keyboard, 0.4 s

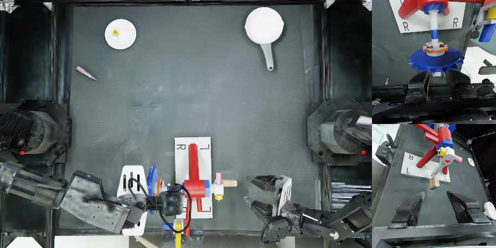R 164 730 -139, -77 58 26, -1 -43 90, 60. L -134 680 -131, -2 100 0, 1 0 -100, 28. Camera 832, -1 100 6, 100 1 0

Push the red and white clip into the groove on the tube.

L> d10 x6
